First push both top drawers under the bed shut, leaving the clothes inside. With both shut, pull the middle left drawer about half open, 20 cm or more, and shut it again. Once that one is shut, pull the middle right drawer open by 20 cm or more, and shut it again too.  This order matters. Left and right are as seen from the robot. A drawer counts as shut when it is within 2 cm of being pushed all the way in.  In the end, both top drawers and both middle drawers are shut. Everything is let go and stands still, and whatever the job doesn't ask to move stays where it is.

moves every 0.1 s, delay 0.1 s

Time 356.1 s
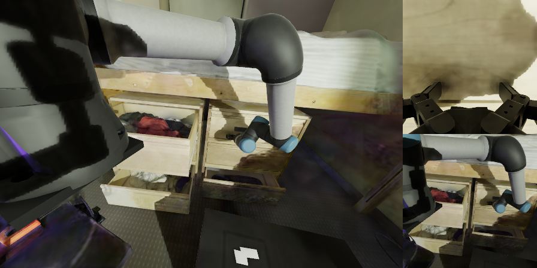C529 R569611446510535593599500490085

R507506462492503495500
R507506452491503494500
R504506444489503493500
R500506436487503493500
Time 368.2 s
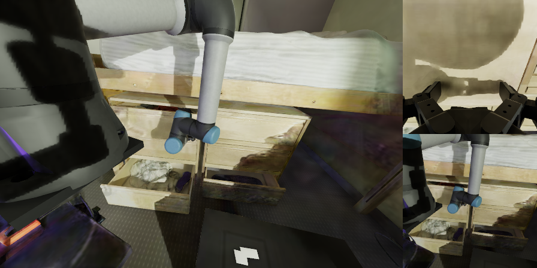C529 R480606432509535593600500491085

R500507516505499500500
R500507516505500500500
R499507516505500500500
R499507515504500500500
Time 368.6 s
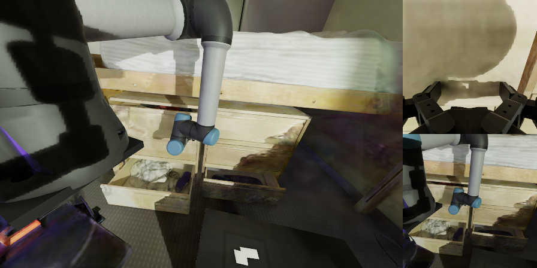C529 R481608438509529595600500491085

R500507515505499500500
R499505511503500500500
R499505512504500500500
R499506512504500500500
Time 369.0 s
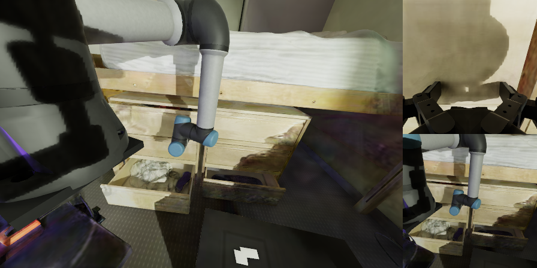C529 R481609443509525597600500491085

R500507516505499499500
R500507515504499500500
R499507516504500500500
R500507515505500500500
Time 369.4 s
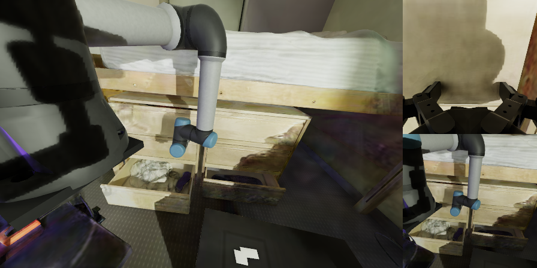C529 R482610448509519598600500491085

R499507516505500500500
R499506511504499500500
R498505509
R499505507502500500500
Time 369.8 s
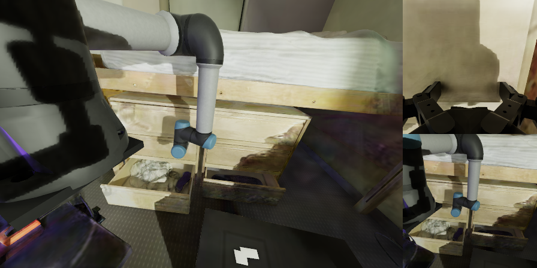C529 R483612453509514599600500491085

R499505508503500500500
R499506507
R498505506
R498505505501500500500
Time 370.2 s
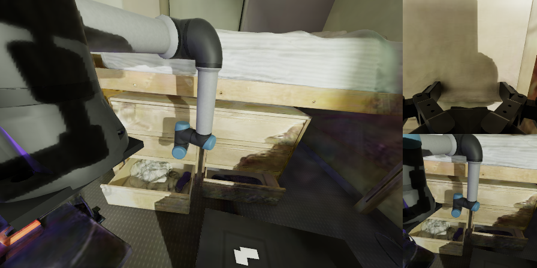C529 R483612456509511599600500491085

R498504504
R498504503502500500500
R498503502
R497503501
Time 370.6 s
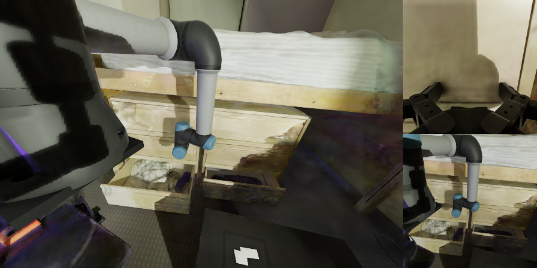C529 R484613458509509599600500491085

R500504495501501500500
R502506489503502500500
R503507484504503501500
R502506487503502501500
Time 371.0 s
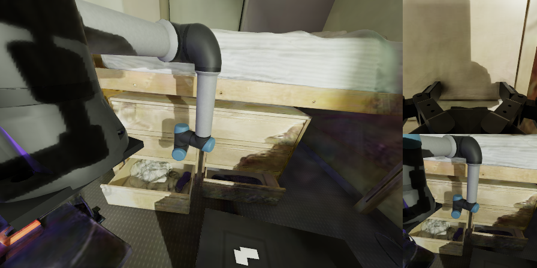C529 R484614456511506599599500489085

R505507489503503501500
R508509491505504500500
R511512489506506501500
R511512489507506501500
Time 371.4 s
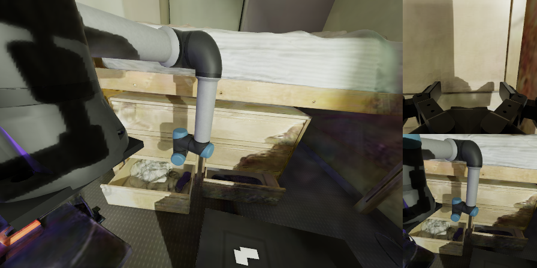C529 R487615453515501599599501485085

R508509492504505501500
R508509493505505500500
R510509493505505501500
R512511492507506501500
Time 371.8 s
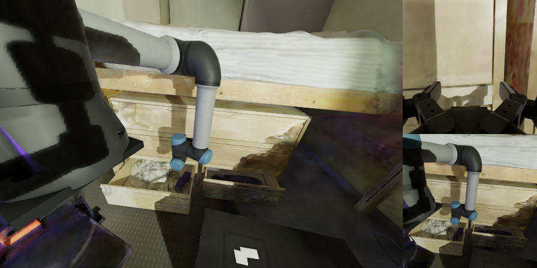C529 R490618450522494597598503479085

R512510492507506501500
R511511492507507500500
R511511491507506501500
R511511492507506501500
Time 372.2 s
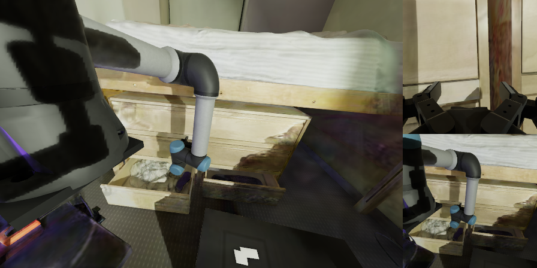C529 R495621448529486595596505471085

R510510492507505501500
R506508494504504500500
R505508496504504500500
R506508498504504501500
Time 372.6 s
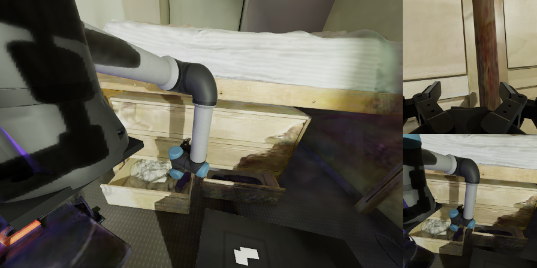C529 R499623446535479591594508466085

R507509498505504501500
R506508497504504501500
R505507498504503500500
R505507498504503500500
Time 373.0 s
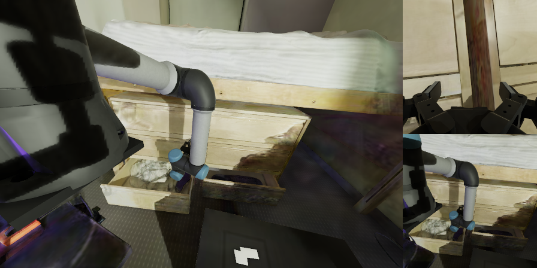C529 R502625445540475588592511461085

R503506498503502500500
R503506498502502501500
R502505498502502501500
R502506498503502501500
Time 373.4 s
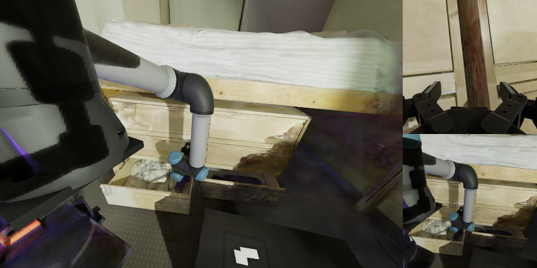C529 R504626445543471586590512459085

R501505498503502500500
R501505499
R501505499501501500500
R501505498501501500500
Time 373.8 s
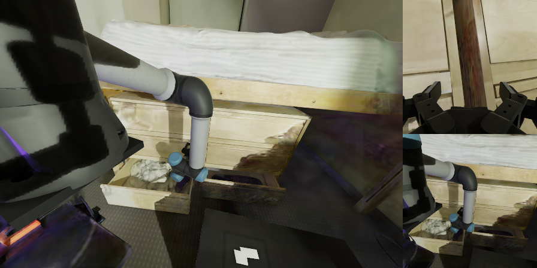C529 R506627445545469584589514457085

R501505498502502500500
R500504498
R500505499
R500504498501501501500
